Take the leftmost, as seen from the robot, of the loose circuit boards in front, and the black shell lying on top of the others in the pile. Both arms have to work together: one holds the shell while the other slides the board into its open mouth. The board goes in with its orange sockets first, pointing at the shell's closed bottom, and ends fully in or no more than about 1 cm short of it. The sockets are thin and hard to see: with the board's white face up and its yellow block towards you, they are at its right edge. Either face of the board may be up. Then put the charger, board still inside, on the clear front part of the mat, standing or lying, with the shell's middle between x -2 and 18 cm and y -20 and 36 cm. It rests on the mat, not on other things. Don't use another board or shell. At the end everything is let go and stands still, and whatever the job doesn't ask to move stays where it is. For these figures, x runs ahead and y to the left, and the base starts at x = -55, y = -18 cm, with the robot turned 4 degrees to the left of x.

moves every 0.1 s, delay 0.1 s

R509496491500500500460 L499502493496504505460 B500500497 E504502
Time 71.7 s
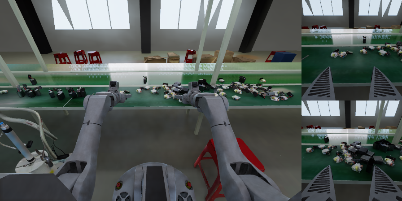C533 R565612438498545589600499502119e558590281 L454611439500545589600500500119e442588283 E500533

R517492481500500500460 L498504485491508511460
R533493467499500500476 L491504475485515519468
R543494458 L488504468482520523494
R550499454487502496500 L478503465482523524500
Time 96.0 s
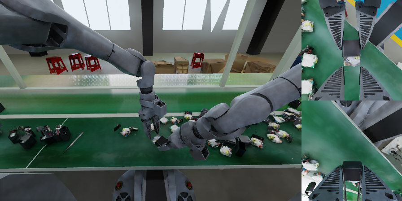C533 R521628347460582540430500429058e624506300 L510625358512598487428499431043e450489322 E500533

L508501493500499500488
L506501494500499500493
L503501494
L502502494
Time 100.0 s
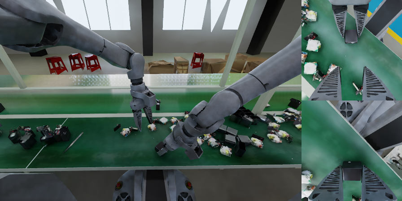C533 R521638347469590531430500429058e613507311 L498620370512598487428500431068e448490322 E500533

R500501500500500500519
R500500500500500500514
hold
hold
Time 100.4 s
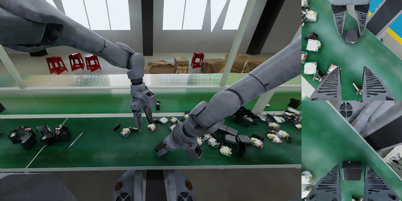C533 R521638346469590531430500429074e613507310 L498620370512598487428500431068e448490322 E500533

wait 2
R503492498
R506483495
R510469491
R514460488
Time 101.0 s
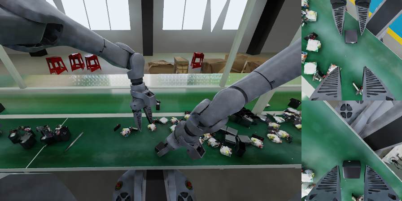C533 R523634344469590530430500429075e615504308 L498620370512598487428500431068e448490322 E500533

R511463492
R507470496
R504484498
R501494500
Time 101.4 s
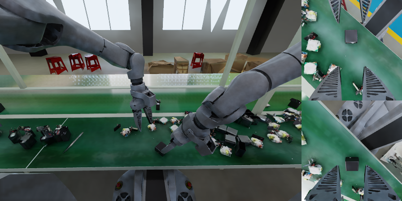C533 R527623341469590531430501429075e621497300 L498620370512598487428500431068e448490322 E500533

hold
hold
hold
hold
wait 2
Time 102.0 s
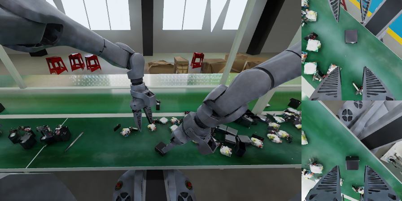C533 R527622341469590531430500429075e621496300 L498620370512598487428500431068e448490322 E500533

hold
hold
hold
hold
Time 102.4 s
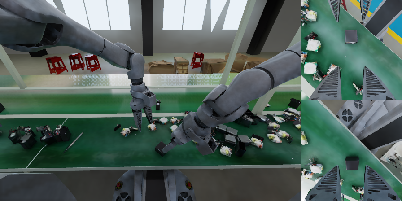C533 R527622341469590531430500429075e621496300 L498620370512598487428500431068e448490322 E500533

hold
hold
hold
hold
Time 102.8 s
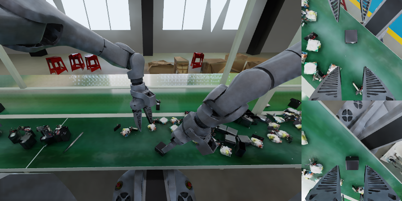C533 R527622341469590531430500429075e621496300 L498620370512598487428500431068e448490322 E500533

hold
hold
hold
hold
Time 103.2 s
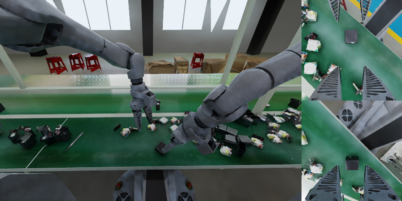C533 R527622341469590531430500429075e621496300 L498620370512598487428500431068e448490322 E500533

done
